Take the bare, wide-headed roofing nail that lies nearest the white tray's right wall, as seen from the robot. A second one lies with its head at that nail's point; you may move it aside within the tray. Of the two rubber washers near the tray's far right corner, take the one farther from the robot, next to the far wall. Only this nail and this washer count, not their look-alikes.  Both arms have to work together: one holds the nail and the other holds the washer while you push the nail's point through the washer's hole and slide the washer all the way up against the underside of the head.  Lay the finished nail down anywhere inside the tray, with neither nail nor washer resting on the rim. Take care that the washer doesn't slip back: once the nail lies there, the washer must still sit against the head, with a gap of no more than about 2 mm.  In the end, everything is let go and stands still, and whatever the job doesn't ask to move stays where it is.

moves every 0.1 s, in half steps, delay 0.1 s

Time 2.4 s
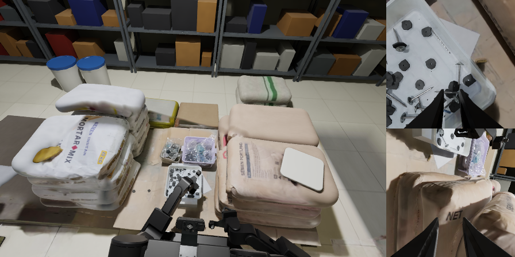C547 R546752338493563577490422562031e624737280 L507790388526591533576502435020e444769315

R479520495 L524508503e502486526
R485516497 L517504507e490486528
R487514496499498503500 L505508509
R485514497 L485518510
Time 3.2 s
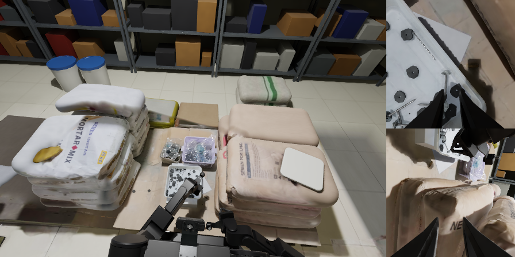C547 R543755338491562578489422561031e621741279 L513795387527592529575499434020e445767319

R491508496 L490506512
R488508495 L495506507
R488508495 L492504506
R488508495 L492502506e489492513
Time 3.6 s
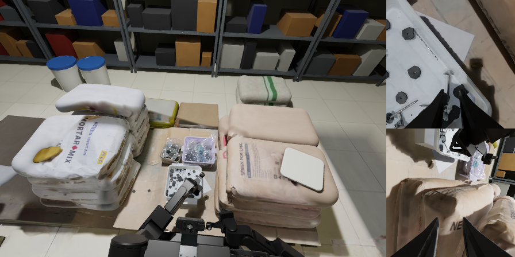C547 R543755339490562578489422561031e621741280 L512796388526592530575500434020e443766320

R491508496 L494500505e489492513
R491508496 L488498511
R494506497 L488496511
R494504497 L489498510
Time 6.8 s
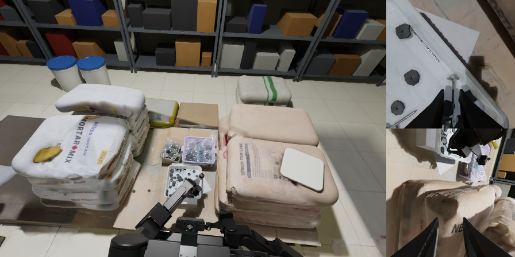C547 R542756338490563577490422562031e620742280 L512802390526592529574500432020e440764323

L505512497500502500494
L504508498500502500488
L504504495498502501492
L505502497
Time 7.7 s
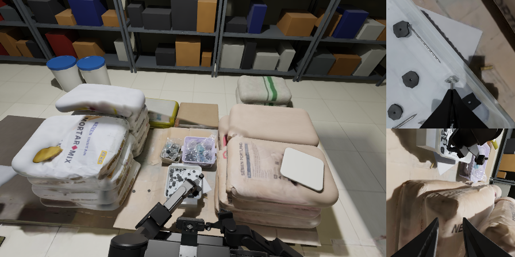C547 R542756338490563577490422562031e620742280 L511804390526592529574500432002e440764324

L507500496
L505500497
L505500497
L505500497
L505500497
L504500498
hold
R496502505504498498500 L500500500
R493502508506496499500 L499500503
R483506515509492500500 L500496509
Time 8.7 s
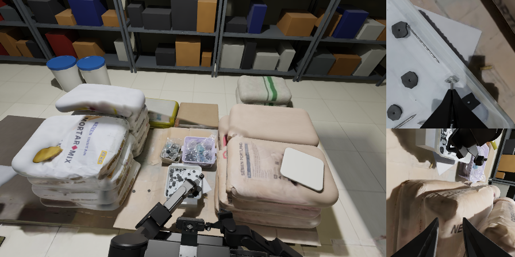C547 R541756339489562578488421560031e620742280 L512804390526592529573500432002e440764324

R482508521513488500500 L500494513
R474512527514486502500 L500488518
R473514530515486499500 L503480519
R469514532517484498500 L503466519
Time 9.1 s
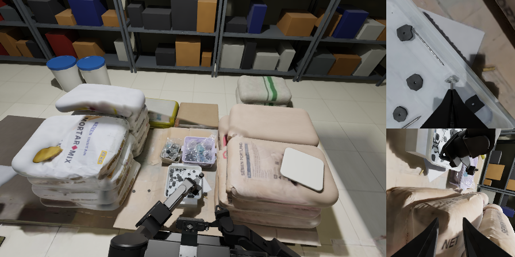C547 R537757344481553583483415550031e619744280 L511803392525592528573501432002e440763325

R468514535518482500500 L504456516
R472514537518484500500 L502442508
R474512541520486499500 L501430502503502494498e480486517
R471510540520484499500 L494426489506510490498e461486511
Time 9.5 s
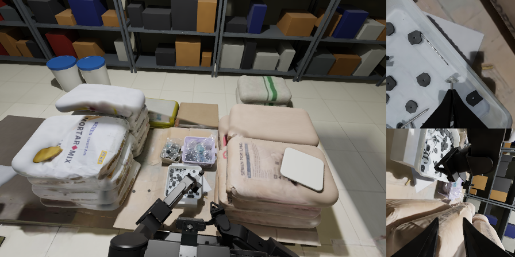C547 R530759350470541586478409535031e617745282 L511797392526593526573499431002e439761328

R472512537519484497500 L476430485512518496498
R474512541521484496500 L467448467510524493498
R471512540520484499500 L472454456510530488498
R474514541520486499500 L468464447509532491498e418484489
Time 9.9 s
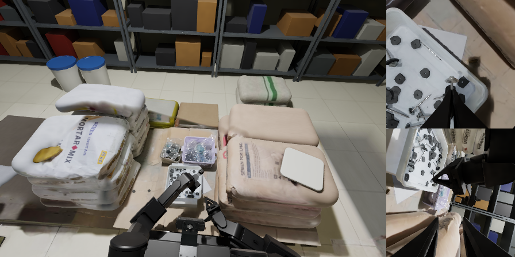C547 R523761356459528587474405518031e615746286 L510785388535590525561498421002e431758329

R475514542521486498500 L464470444507532492498e413476493
R475514542519486497500 L462468445511534494498
R477516542516486496500 L471458449511534490498
R488508529512492496500 L485472467507520492498
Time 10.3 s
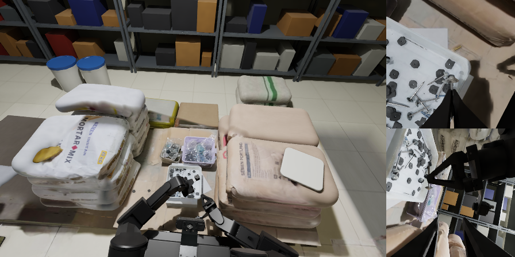C547 R517763363449516584473404502031e612748291 L504779377546587518540498408002e417755327

R490508523508496498500 L482480473504512495498e454472503
R483502520509496500500 L484478465502516495498e454468506
R482502521506496499500 L474476473507514501498
R481500519 L483472484505508497498
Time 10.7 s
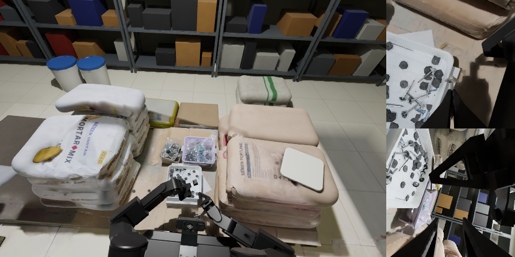C547 R514765366445512583472404496031e610749294 L501776370550585513529498404002e409751327

R484498517 L494472480504506495498
R482496514 L490476485504504498498e472474508
R489496510504500500500 L488484490e472470510
R492496511 L487488496
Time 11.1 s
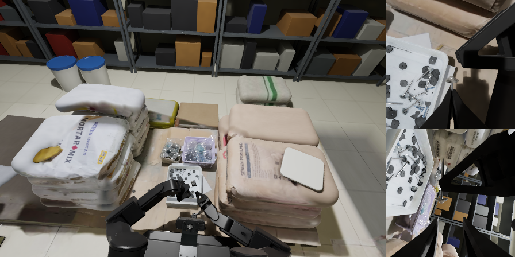C547 R510766368444512582472404495031e607751296 L500773367553584512525498403002e406748327

R492496511 L496488493
R489494510 L499488489
R490492512 L496490493e483480507
R495494512 L495492494e482476509
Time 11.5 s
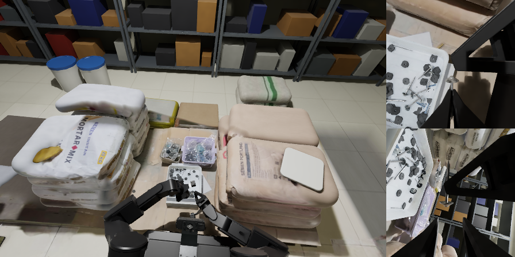C547 R508767369444511582473404495031e605752297 L500771366553584512524499403002e404746328

R494492510 L488494499
R496494509 L496492500
R496494509 L499492498
R499492507 L499492498
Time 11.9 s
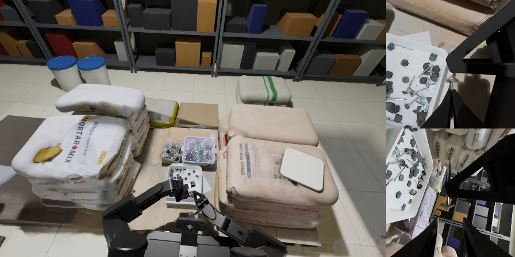C547 R507767369444511582473404495031e604753298 L499771366552584513524499403002e402744330

R501490506 L499494498
R501492506 L499492498
R501492506 L499492498
R501492506 L499492498
R501492506 L499492498
R501492506 L499492498
R501494506 L497494499
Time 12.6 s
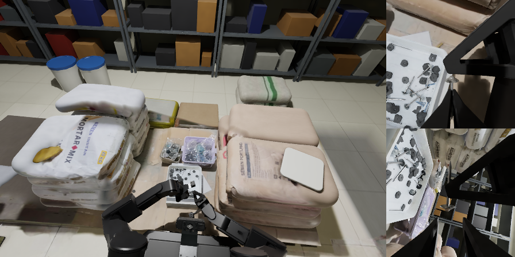C547 R507767370444511582472404494031e604753298 L499771366552584513524499403002e402744330

R502496504 L496498502
hold
hold
hold
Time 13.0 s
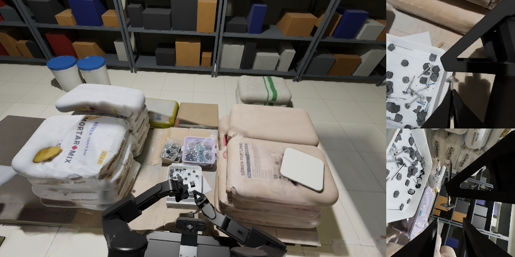C547 R507767370445511583472404494031e604752299 L499771365552584513524500403002e402743330

R497498499
R496500497
R490504494
R487506493
R489508492
R492508493
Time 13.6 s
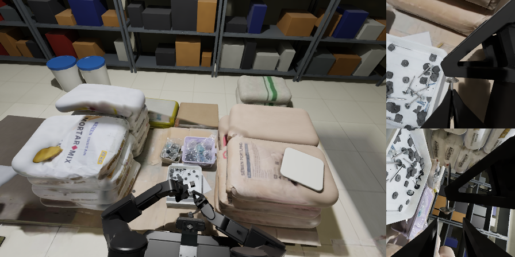C547 R505767370444510583472404493031e603753299 L499771365552584513524500403002e402743330

R492508493
R488508495
R488508495
R490508494
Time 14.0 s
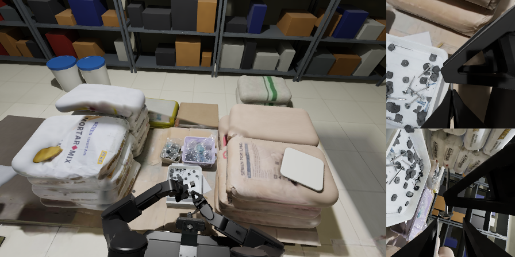C547 R504767370444509583472404492031e602754299 L499771365552584513524500403002e402743330

R495506496
R497506495
R498506496
R498506496
R498506496
R498506496
R498506496
R500504496
R500504496
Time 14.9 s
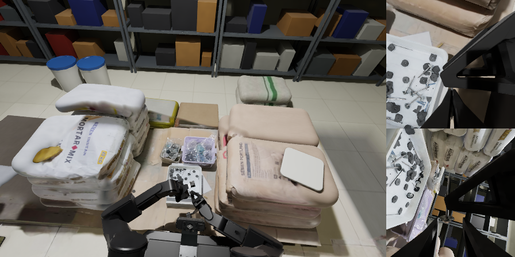C547 R503767369445510583472404492031e601754300 L499771366552584513524500403002e402743330

hold
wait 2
R499500498500498500493
R499500498500498500493
hold
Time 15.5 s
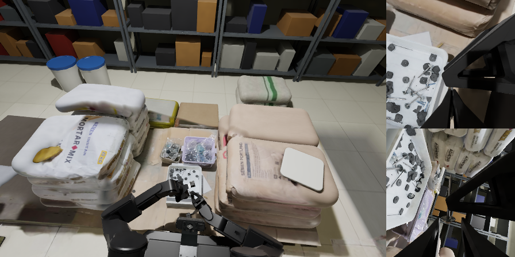C547 R503768369444510583472404493025e601754300 L499771366552584513524500403002e402743330

hold
hold
hold
R503500501500500500486
R503500501500500500486
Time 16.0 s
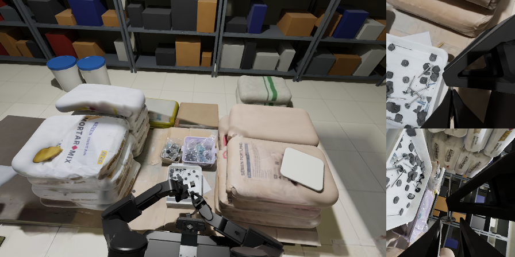C547 R503768369444510582472404493020e601754300 L499771366552584513524500403002e402743330

R502496499500500500494
R502496499500500500495
R500496500500500500495
R500496500500500500495
R502496499500500500486
hold
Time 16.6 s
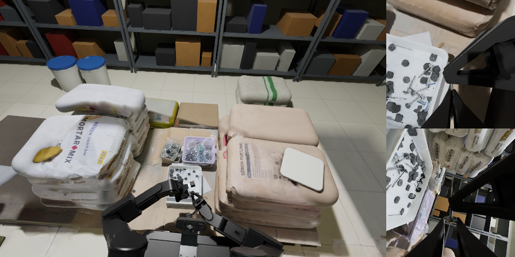C547 R503768369444510582472404493015e601754300 L499770366552584513524500403002e402743330

hold
hold
hold
hold
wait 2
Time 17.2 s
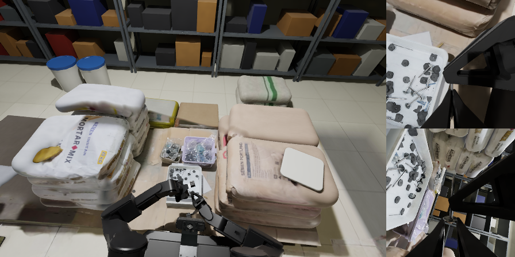C547 R503768369444511582472404493015e601754300 L499771366552584513524500403002e402743330

hold
R500498500501500502506
hold
hold
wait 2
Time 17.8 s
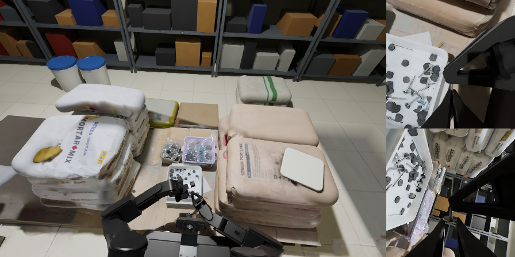C547 R503768369444511582472404493015e601754300 L499771366552584513524500403002e402743330

R500498500500500500514
R498498501500500500510
R497500499500500500507
hold
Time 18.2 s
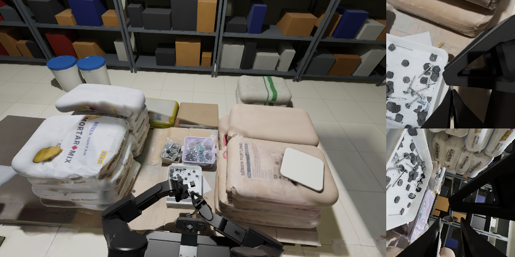C547 R503768369445510583472404493025e601754300 L499770366552584513524500403002e402743330

R500504500
R499504498
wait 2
R499504498
R499504498
hold
R497502499
hold
R496500500500500500494
R495500498500500500494
R495500498500500500486
R495498498501500502490
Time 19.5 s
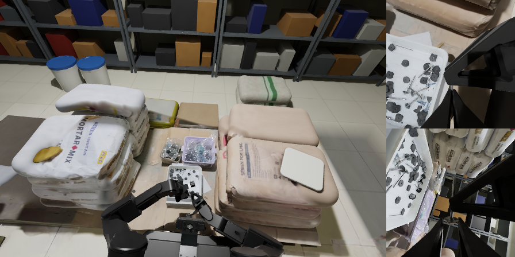C547 R503769369444511582472404493018e601754300 L499770366552584513524500403002e402743330

R496500500500500500493
R496500500500500500493
R495498498501500502494
R495498498501500502485
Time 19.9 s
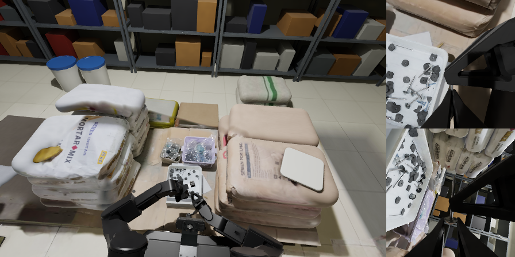C547 R503769369444511582472404493016e601754300 L499770366552584513524500403002e402743330

R495498498
R495498498
R495498498
R495498498
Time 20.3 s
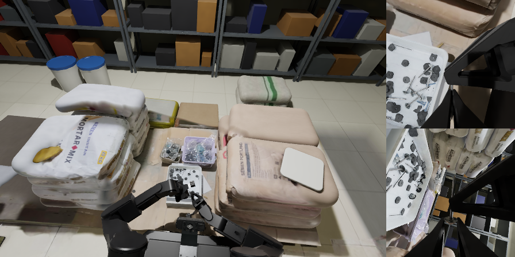C547 R503769369445510583472404493016e601754300 L499770366552584513524500403002e402743330

R496498500
R496498500
hold
hold
R496498500
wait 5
L502498499500500500514
L502498499500500500505
hold
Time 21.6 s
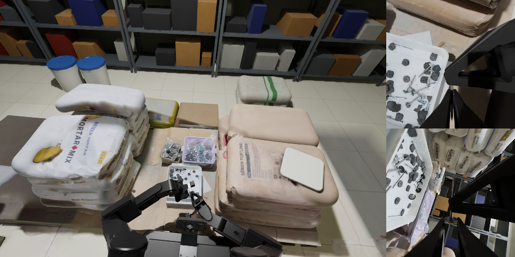C547 R502768369445510583473404493016e600755300 L498771366552584513524500403006e401743330

R510504502
R510504502
R510504502
R510504502
R510504502 L500498500502500499509
R508504503 L499498498502500499509
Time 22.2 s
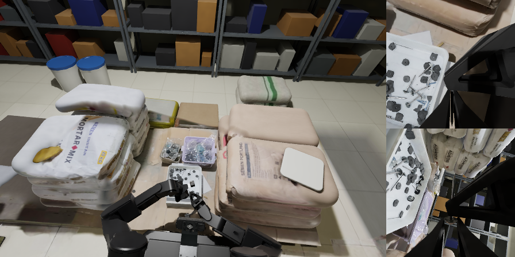C547 R501768369444509582473404493016e599755300 L498771366552584513524500403005e401743330

R508504503 L495490498500500500516
R510504502 L490484498500500500511
R510504502 L489478506500500500513e483470515
R508502503 L483472520500500500508e482460521
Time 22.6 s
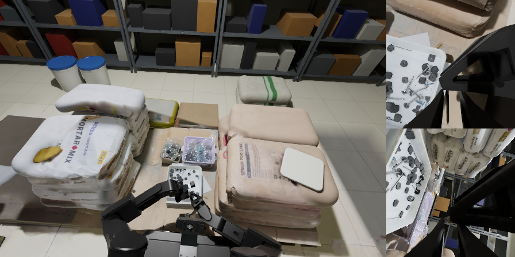C547 R501768369444509582473404493016e599755300 L499769364553584512524498403022e401742330

R508504503 L481476541505498504507
R510504502 L487488554504492503500
R512504501496502505490 L495504564499484503500
R512502498489502510490 L499510572499476503500
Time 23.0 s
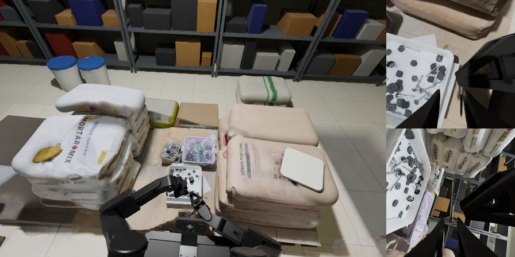C547 R501768369444509582474404493016e599755299 L497765371552584514526500404030e400738334

R517504498482504518490 L515516567498470501500e532502522
R519498501482504525490 L519522558498466501500e535508520
R522494504481506528490 L514526553497466504500
R524498503478508527490 L518530547496466502500
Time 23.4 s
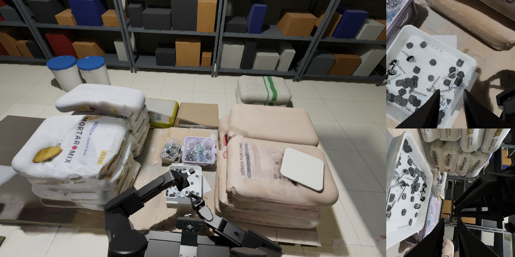C547 R501769367442510581489401505016e599757296 L498768384547585526548500412030e405738337

R523498501479506529490 L519532549496464502500
R522492500480506531490 L519536544494464501500
R523494501479506529490 L516540544493464504500
R522492500479506529490 L516540544493464504500
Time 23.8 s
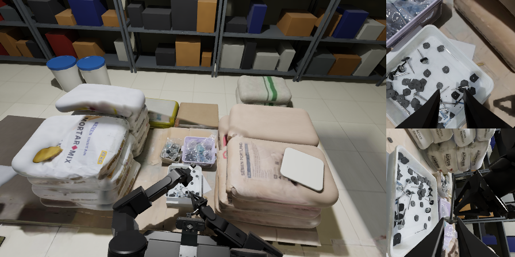C547 R503769366442511581512403522016e600758291 L500772395538585537569500428030e415742339

R522490500480506531490 L517538545495464503500
R521490501480506531490 L517536545495464503500e557506518
R521492501479506529490 L515536546495464503500e560502520
R522490500482506530490 L513532552497464504500
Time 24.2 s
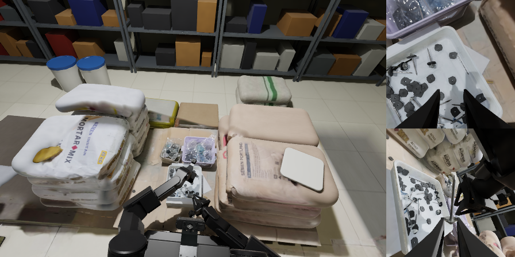C547 R505769365442512580533413537016e600760287 L503779403526587542586499449030e426745341

R520488499480504531490 L517528554496464502500
R519490497480504531490 L518530552495466503500
R520486499482506530490 L510532554497470504500
R520490499479506529490 L505534554497476504500
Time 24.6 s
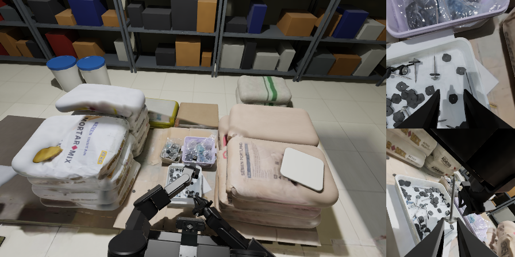C547 R507768364441511580552430549016e600761283 L506784413515588546596499471030e438745345

R513490500489504517490 L499528532496486505500
R513486502492504515490 L499528523496492502500
R512488501489502522490 L499526523500494500500
R512488501490504519490 L500530522496494502500
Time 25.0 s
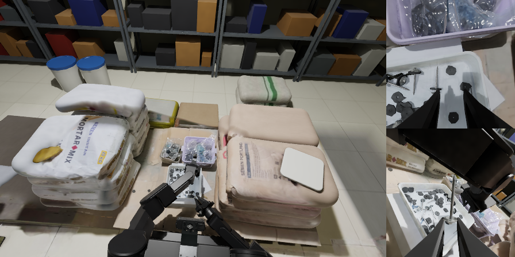C547 R509768363440511579563445555016e600761280 L506790419509588547598501480030e446744346

R510490502494504510490 L505518513
R507488501495502512490 L505512513
R508490503493502513490 L502512512
R510490502494502510490 L503514510
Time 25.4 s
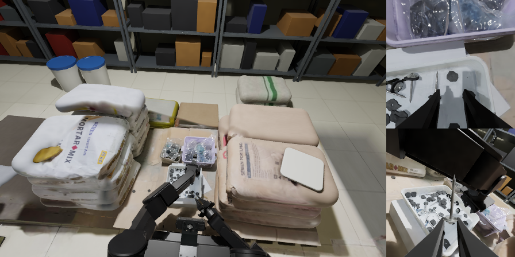C547 R510768363440511579568454557016e600762278 L507794422508588547598501481030e449744347

R508488503496502509490 L504510507
R508488503497502508490 L505508506
R507492501499502507490 L505504506
R507492501497502508490 L504504507
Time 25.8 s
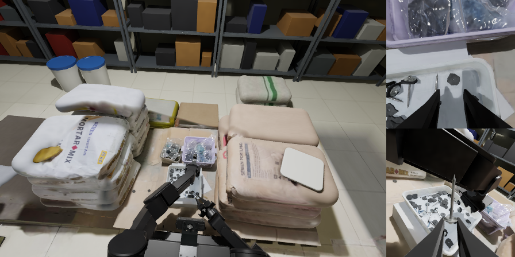C547 R510767363440510579570460559016e600762277 L507796423507588546598501482030e450744347

R505494502495502507490 L505504506
R507490505498502505490 L505504506
R506488503 L505502504
R506490503 L505498504
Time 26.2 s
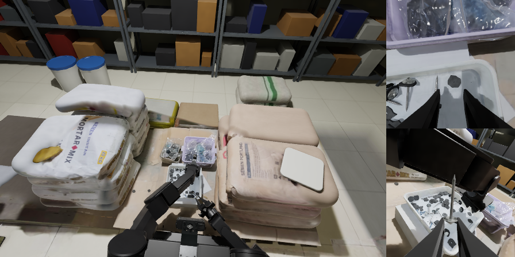C547 R510767362440510579572464559016e600762276 L506798423507588546598501482030e451743347

R505492502 L505496504
R506492503 L506496503
R506492503 L506496503
R506492503 L506496503
R506492503 L506496503
R506492503 L505496502
R503494501 L505496502
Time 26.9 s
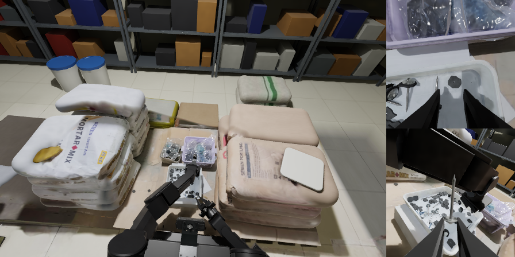C547 R511767363440510580572464559016e600762276 L506798423507588546598501482030e451743347

R503496501 L504496503
L504496503
L504496503
L504498503
L504498503
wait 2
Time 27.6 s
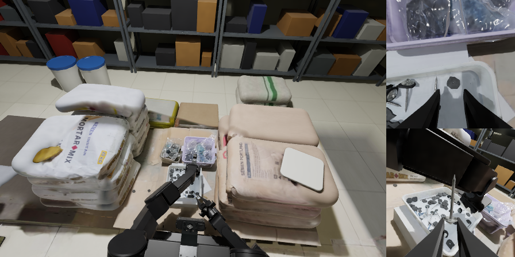C547 R511766363440509580573464558016e600762276 L507798424507588546598501482030e452743347

hold
L504502503
L503508505
L504516507
L500520509
L498516505
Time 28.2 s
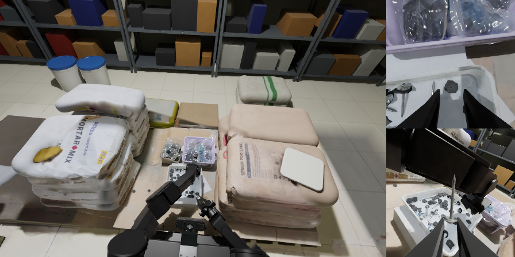C547 R511766363440509580573464558016e600762276 L508799425508588547598501481030e453742348

L496514505
L498514505
L498512505
L500510504
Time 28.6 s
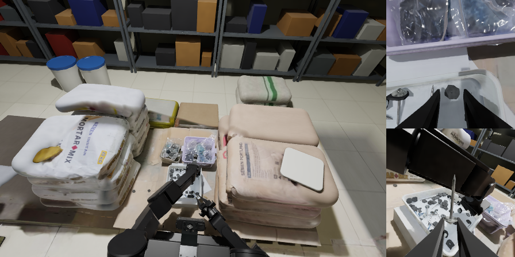C547 R511766363440509580573464558016e600762276 L508802426508588546598501482030e455742348

L500510504
L496512502
L497510499
L497508499
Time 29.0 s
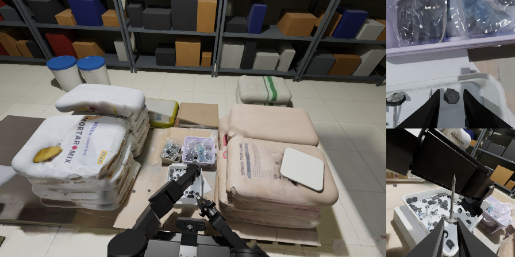C547 R511766363440509580573464558016e600762276 L508803427508588546598501482030e457741349

L499504498
Le497492506
Le497492506
L491498505505502504500
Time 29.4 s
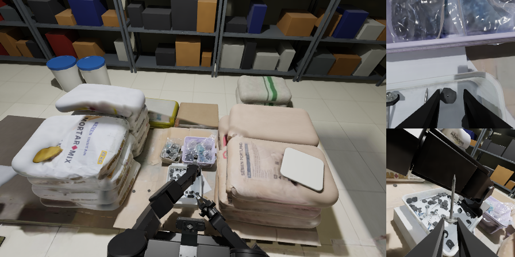C547 R511766363440509580573464558016e600762276 L510804426510589545598499482030e457740349

L488502504
L488504502
L487504500
L487504500
L488504499
L491504500
L489504501
L487504500
L487504500
L488504499
L491504500
L491504500
L488504499
L487504500
L488504499
L491504500
L489504501
L488504499
L487504500
L489504501
L491504500
L487504500
L487504500
L488504499
L490504498
L489504501
L489504501
L488504499
L487504500
L489504501
L491504500
L488504499
L487504500
L487504500
L488504499
L491504500
L491504500
L488504499
L487504500
L489504501
L491504500
L487504500
L487504500
L487504500
L488504499
L489504501
L491504500
L488504499
L487504500
L488504499
L491504500
L489504501
L488504499
L487504500
L488506499
L488508499
L489510497
L487512498
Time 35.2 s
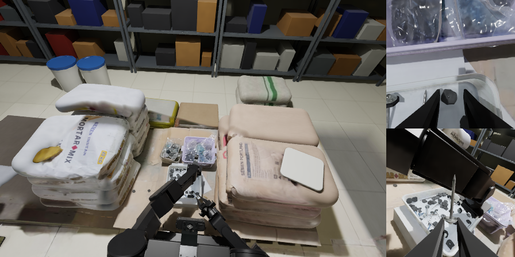C547 R511766363440509580573464558016e600762276 L510803427510588546598499482030e457740349

L487510498
L486510498
L485510497
L485510497
L487510498
L489510497
L485510497
L486510498
L487510498
L487510498
L485510497
L485510497
L486510498
L487510498
L485510497
L485510497
L487510498
L487510498
L486510498
L485510497
L485510497
L486510498
L487510498
L485510497
L485510497
L487512496
L487514496
L486516494
L485518492
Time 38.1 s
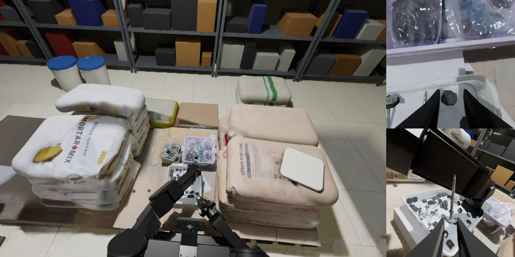C547 R511766363440509580573464558016e600762276 L510803427510588547598499482030e457740349

L485518492
L486518491
L486516494
L486516494
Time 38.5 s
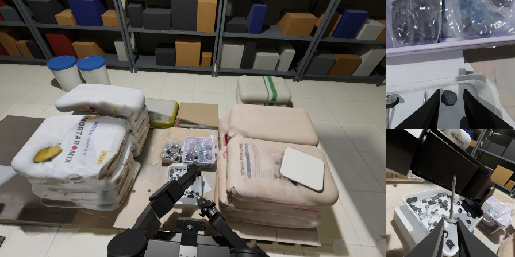C547 R511766363440509580573464558016e600762276 L510804427510588547598499482030e457740349

L490512494
L489510497
L489510497
L489510497
L489510497
L489510497
L489510497
L489510497499500503491
L491510496499500503491
